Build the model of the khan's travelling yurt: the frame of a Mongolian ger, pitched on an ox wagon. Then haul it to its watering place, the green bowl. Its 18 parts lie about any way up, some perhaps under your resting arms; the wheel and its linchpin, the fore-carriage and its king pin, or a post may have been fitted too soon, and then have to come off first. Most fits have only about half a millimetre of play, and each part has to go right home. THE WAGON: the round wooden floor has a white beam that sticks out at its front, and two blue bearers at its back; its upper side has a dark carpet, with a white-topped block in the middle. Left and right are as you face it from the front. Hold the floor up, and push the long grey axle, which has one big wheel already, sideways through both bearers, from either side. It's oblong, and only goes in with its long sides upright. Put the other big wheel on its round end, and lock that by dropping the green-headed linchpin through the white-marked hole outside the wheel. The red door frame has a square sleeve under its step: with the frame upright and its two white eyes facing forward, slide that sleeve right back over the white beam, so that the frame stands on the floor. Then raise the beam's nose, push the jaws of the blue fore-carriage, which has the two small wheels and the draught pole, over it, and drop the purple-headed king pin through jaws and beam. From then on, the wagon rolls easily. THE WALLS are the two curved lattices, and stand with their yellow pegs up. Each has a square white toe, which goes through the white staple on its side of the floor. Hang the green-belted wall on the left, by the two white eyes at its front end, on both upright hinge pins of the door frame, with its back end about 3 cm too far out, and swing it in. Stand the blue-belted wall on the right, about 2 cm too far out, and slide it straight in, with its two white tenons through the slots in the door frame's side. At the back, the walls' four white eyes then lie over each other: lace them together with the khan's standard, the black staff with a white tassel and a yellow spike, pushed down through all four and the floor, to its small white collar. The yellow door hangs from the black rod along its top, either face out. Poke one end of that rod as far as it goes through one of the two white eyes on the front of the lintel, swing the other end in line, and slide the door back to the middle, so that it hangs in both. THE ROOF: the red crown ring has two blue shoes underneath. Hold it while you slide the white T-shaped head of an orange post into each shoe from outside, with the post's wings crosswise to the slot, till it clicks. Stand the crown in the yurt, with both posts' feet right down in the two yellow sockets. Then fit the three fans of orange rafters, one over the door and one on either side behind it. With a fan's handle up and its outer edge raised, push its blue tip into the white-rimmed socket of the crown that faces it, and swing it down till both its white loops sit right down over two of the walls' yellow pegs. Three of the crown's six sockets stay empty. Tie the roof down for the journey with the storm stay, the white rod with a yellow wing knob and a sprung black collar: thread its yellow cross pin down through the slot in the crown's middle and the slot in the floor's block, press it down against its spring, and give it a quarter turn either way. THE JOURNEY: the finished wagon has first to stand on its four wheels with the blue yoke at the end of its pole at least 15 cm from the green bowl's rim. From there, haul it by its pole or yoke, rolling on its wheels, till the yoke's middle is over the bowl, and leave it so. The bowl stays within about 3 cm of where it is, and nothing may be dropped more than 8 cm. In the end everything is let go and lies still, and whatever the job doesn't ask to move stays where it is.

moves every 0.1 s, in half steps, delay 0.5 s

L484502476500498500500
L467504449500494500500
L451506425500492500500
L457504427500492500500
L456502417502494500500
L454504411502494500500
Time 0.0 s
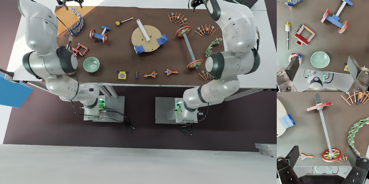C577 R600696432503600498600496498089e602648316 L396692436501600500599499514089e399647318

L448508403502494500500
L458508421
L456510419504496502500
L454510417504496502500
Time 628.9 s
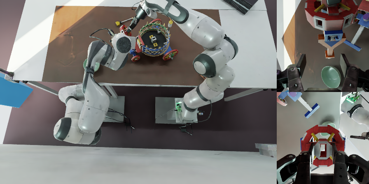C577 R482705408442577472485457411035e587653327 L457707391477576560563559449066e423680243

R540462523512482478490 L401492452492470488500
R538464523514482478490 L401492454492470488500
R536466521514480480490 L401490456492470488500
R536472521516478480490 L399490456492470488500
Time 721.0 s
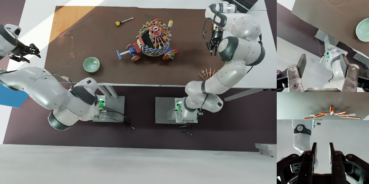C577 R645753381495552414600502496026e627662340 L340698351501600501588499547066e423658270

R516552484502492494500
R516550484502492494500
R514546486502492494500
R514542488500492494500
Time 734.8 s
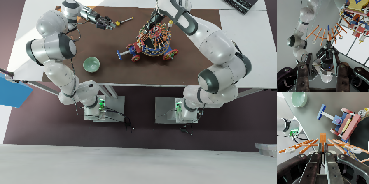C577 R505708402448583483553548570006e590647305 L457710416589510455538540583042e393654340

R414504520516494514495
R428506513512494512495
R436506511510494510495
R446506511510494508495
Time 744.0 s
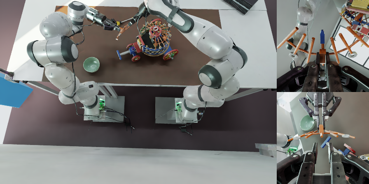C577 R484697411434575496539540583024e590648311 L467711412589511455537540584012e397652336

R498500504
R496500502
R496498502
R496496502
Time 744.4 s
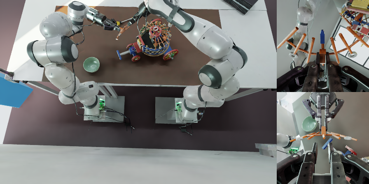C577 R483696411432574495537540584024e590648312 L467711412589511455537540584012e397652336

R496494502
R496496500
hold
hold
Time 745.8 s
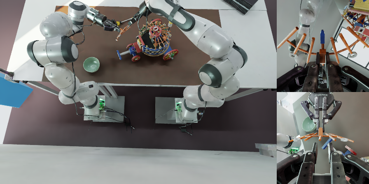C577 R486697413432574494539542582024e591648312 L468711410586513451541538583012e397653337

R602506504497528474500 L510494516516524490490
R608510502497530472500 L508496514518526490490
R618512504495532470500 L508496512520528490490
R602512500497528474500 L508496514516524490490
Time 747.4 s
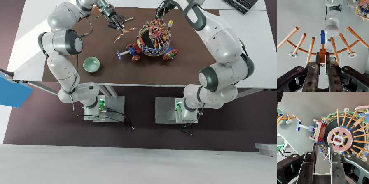C577 R532697423457590504577534554024e592646304 L474710408559525423577510563012e398662354

R596490502494526478500 L510500516516524490490
R602492502494528476500 L510500516518526488490
R612492506493532474500 L510502514518528488490
R590492504494526478500 L510500514514522490490
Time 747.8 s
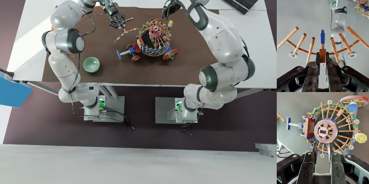C577 R545697425466594505585529545024e592646304 L475710408551529419584504554012e400665358

R592492508494526480500 L512502516516524488490
R596494510494528478500 L510502514516526488490
R608494514492530476500 L510502514518530488490
R588494512492526482500 L510500514514524490490
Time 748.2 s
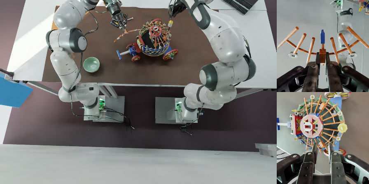C577 R557697426474596505591522536024e593646305 L476710408542534416590498544012e402668361

R590494514492526482500 L512502516516524488490
R596494516492528480500 L512504516516526488490
R608494516492530476500 L512506514518528488490
R586492514494524482500 L512504514514522490490
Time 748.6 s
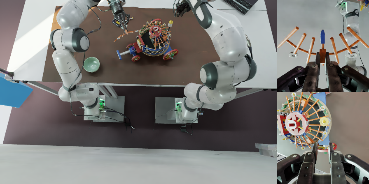C577 R569697427483598505596515526024e594646306 L477711408533539414594493533012e405672364

R588492514494526482500 L514504514516524488490
R594490514494528480500 L512504514516526488490
R606490514492530476500 L512506514518528488490
R586490512494524480500 L512504514514522490490
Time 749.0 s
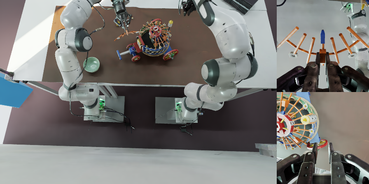C577 R582697429492600502599507514024e597647310 L479711408523546414597488520012e409675367

R558490507496518486500 L516506512518528488490
R534490505498512492500 L516508512522534486490
R524490498500510492500 L520512512526542485490
R520488496500510492500 L526512513528544485490
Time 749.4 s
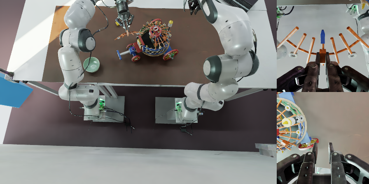C577 R594697431500600499600500504024e599647314 L480712408515552416598484507012e413678369

R520490494500510490500 L528514511528546485490
R520490494500510490500 L528514511528546485490
R516492496500506492500 L526516511528546485490
R508494496 L524516510526546485490
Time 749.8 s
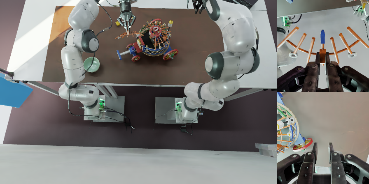C577 R597697433501600498600499502024e601648317 L481714408505559419598481492012e418681369

R502498498 L524516512528546483490
R500500498 L524516512530544483490
L522516508532546485490
L516518502532546487490
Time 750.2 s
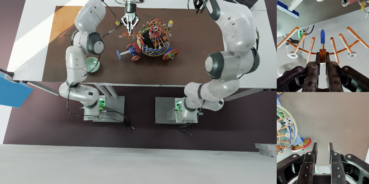C577 R600696432504600498600496498024e601648317 L485717408489571431591480464012e426682367

L512520498532548489490
L510524496532548491490
L508526496532548491490
L506528496532548491490
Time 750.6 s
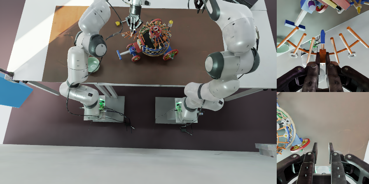C577 R600696432505600498600495498024e601648317 L490720410482581444580479443012e429679363

L504530498532548493490
L502530500530546493490
L494522500524534494490
L496518500518526496490e481460450
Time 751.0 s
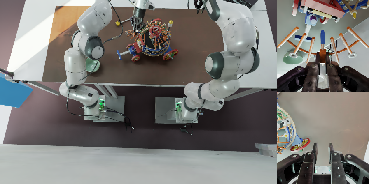C577 R600696432505600498600495498024e601648317 L494723411476590462564485425012e428671356

L496514504514520496490
L502512510512518496490
L506512512510516496490
L510510512510514496490
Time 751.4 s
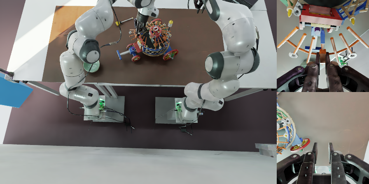C577 R600696432505600498600495498024e601648317 L497726410474594478549493413012e426665350

L512510512510514496490
L510506510510512498490
L506502508508510498490
L502500506508508498490
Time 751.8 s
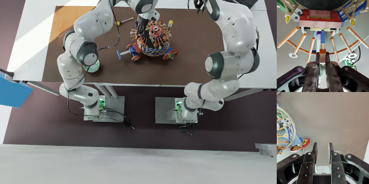C577 R600696432505600498600495498024e601648317 L498728410474595483543496410012e424662346

L500498506506508498490
L498498506506508498490
L498498506506506498490
L496496504504504500490
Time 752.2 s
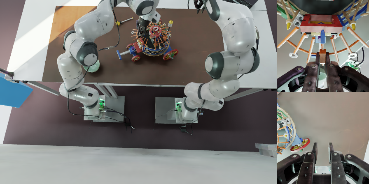C577 R600696432505600498600495498024e601648317 L499730411474596486540498408012e424661346

L496496502
hold
hold
hold
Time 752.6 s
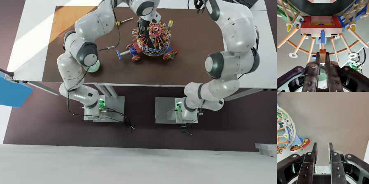C577 R600696432505600498600495498024e601648317 L500730412475596488538499408012e424661345

L502504500
hold
hold
hold
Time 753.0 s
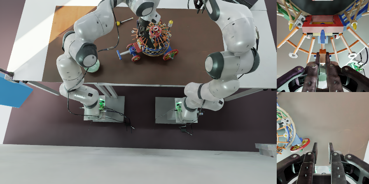C577 R600696432505600498600495498024e601648317 L499729412474596490537500407012e424660344

hold
L514504504502500498490
L522506508
L524508508
L526508509
L528510511
L532508513
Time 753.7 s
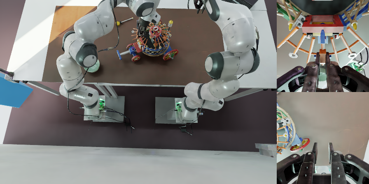C577 R600696432505600498600495498024e601648316 L499729412474596490537501407012e424660344

L530504513498494498490
L530504515498494498490
L530504515498492498490
L526502513498492498490
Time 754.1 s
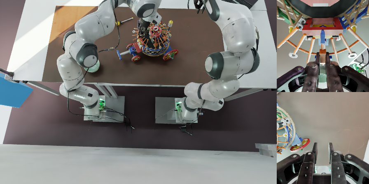C577 R600696432505600498600495498024e601648316 L501730412474596492535502406012e425661344

L522500508498492498490
L518498506498492500490
L514498506498492500490
L512498504498492500490
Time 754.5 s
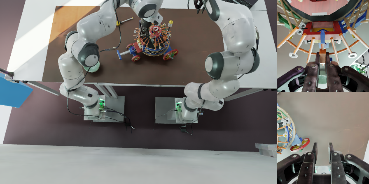C577 R600696432505600498600495498024e601648316 L503731413474596492534502406012e426662346

L510498504498492500490
L508498502498494500490
L506498502
L504496500
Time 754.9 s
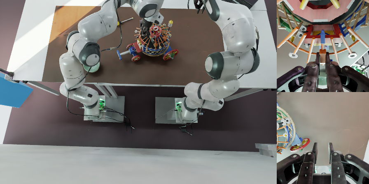C577 R600696432505600498600495498024e601648316 L505731414475596493534502406012e427663347

L502496498
L500496498
L498498496
hold
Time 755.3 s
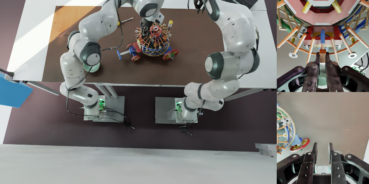C577 R600696432505600498600495498024e601648316 L506732415475596491537501407012e428664348

hold
hold
L496500500
L496500500
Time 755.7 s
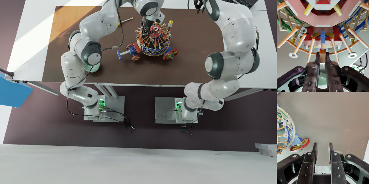C577 R600696432505600498600495498024e601648316 L506731415475596491537501407012e429665349

L496500500
L496500500
L496500500
L496500500
L496500498
L496500498
L496500498
L496500498
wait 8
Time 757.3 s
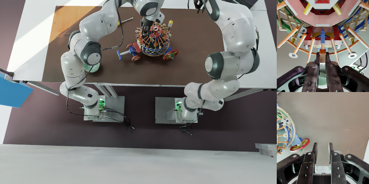C577 R600696432505600498600495498024e601648316 L506731415475596491537501407012e428665349

hold
hold
L506502502
L508502502
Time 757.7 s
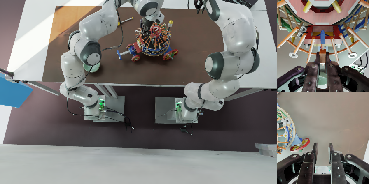C577 R600696432505600498600495498024e601648316 L506731414475596491537501407012e428665348

L510504504
L512504504
L516504506
L518506508
L522506508
L526508511
L526508511
L526508511
L524506512
L524504512
L522502512
L516498510
L508494508
L498490504
L496490502
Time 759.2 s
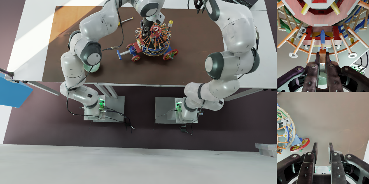C577 R600696432505600498600495498024e601648316 L507732414475596491536501407012e429666349

L496494498
L496498496
L496500496
L496500496
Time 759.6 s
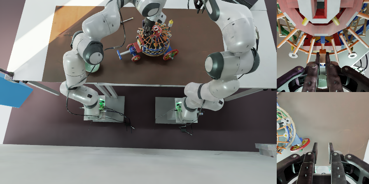C577 R600696432505600498600495498024e601648316 L509733416476597491537501407012e431668351

L496500498
L496500498
L496500498
L496500498
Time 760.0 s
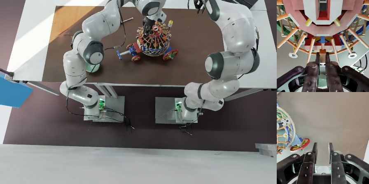C577 R600696432505600498600495498024e601648316 L509732416475596491537501407012e431668351

L496500498
L496500498
L496500498
L496500498
L498500498
L502502500498502500490
L504502502
L508504502
L508502502
L508502504
L508502504
L508502506
L508502506
L508502506
L508502506
L508502506
L506502504
L504502504
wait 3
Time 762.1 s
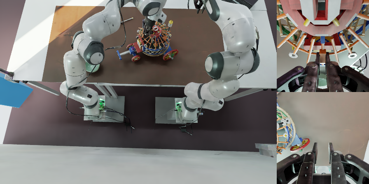C577 R600696432505600498600495498024e601648316 L510732416475596491537501407012e432668351

hold
hold
hold
hold
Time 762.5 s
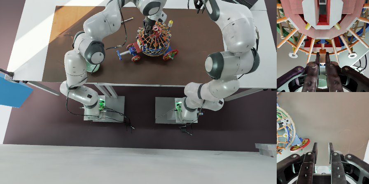C577 R600696432505600498600495498024e601648316 L510733416475596490537500407012e432669352

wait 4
L498500498502500498490
hold
L498500498502500496490
L498500498504500494490
L498502498504500494490
L494504496502498494490
L492504496
L496504494500498494490
L500504496500498494490
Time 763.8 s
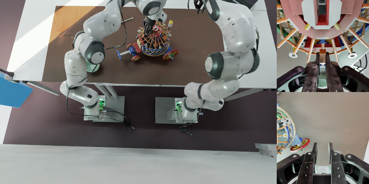C577 R600696432505600498600495498024e601648316 L511732417476597491536500407012e432669351

L502504496500500494490
L502502496
L504500498500500494490
L504500500
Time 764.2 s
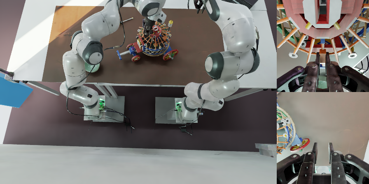C577 R600696432505600498600495498024e601648316 L510733417478597493536501407012e430667350

L504500500502500494490
hold
L500500500502500496490
L500500500502500496490
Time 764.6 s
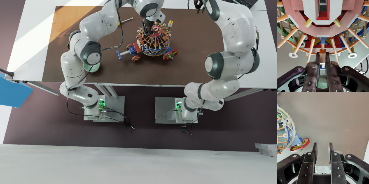C577 R600696432505600498600495498024e601648316 L510733416481598493537501407012e428665349

L500500500502502494490
L500502500
L500502500502500494490
hold
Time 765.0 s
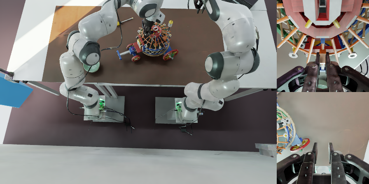C577 R600696432505600498600495498024e601648316 L510733416483598494537501407012e427663348

L500502500502500494490
hold
L500502498502500494490
L500502498502500494490
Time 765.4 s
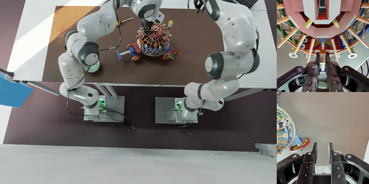C577 R600696432505600498600495498024e601648316 L510734416485599495537500407012e425662347

L500502498502500494490
L498502498502500494490
L498502498504500494490
L498502498504500492490
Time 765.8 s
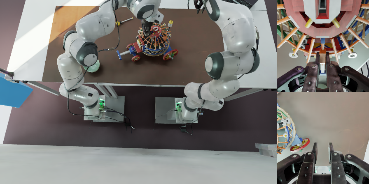C577 R600696432505600498600495498024e601648316 L510734416488599496537500407012e424661345

L498502498504502492490
L498502498502502492490
L498502498502502492490
L498502498502500494490
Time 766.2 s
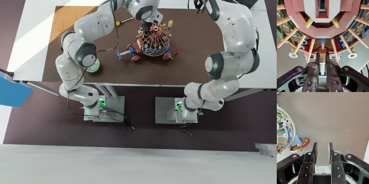C577 R600696432505600498600495498024e601648316 L510734416491600497537500407012e422659343

L498502498504500494490
L498502498504500492490
L500502498504502492490
L498500498504502492490
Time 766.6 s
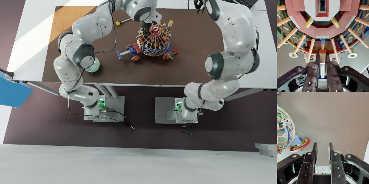C577 R600696432505600498600495498024e601648316 L510735416496600498537500407012e421658341

L498498498504502492490
L500500498504502492490
L500500498504502492490
L500502498504502492490
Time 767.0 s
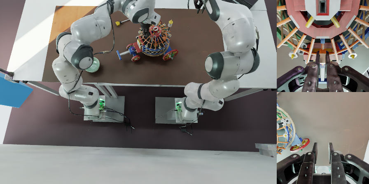C577 R600696432505600498600495498024e601648316 L510736416500600500537500407012e419656339

hold
hold
hold
hold
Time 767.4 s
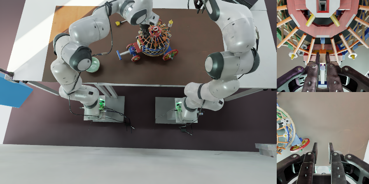C577 R600696432505600498600495498024e601648316 L510736416504600502538501407012e418654336

hold
hold
hold
hold
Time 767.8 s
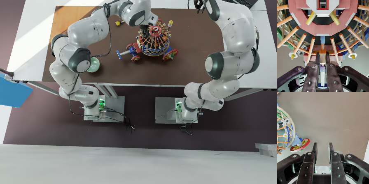C577 R600696432505600498600495498024e601648316 L510736416506600503537501407012e417653334

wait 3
L502502500498500500514
hold
L502500500498500500514
L504498502498498500505
L506492504
